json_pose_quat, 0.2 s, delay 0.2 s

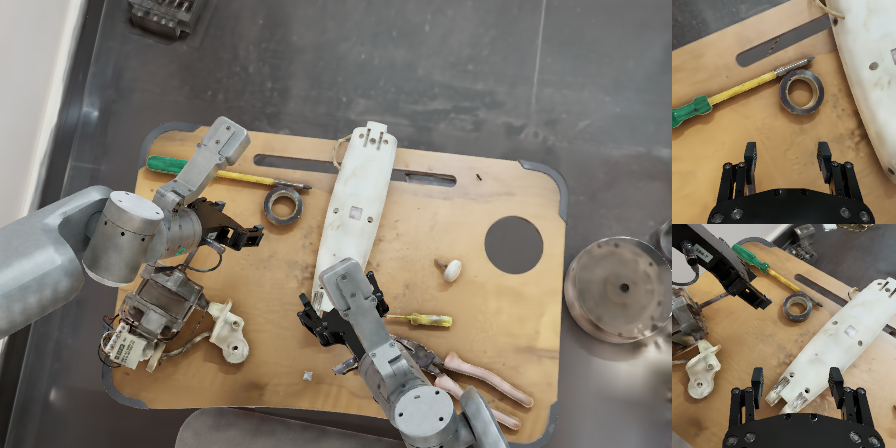R 342 30 138, 59 52 -62, 66 -75 0, 60. L 419 175 75, 38 -29 -88, -37 -92 14, 55. Camera 150 -12 1222, 25 5 -97, 20 -98 0
{"right": {"position": [0.342, 0.030, 0.138], "rotation": [0.154, -0.841, -0.320, -0.407], "gripper": 0.060}, "left": {"position": [0.419, 0.175, 0.075], "rotation": [0.112, 0.955, -0.169, 0.217], "gripper": 0.055}}

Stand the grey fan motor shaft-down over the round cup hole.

{"left": {"position": [0.412, 0.203, 0.092], "rotation": [0.126, 0.969, -0.158, 0.145], "gripper": 0.045}}
